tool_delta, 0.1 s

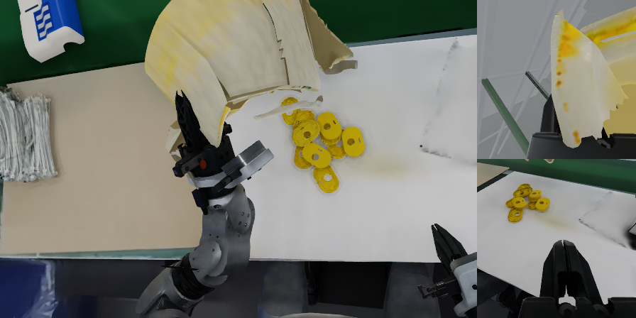R 119 631 -1, -34 38 86, 93 0 37, 0. L -171 410 158, -12 -60 79, 47 67 57, 5. Camera 711, -26 95 18, 96 26 0

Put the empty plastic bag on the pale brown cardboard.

R500500500 L485498498500492491495
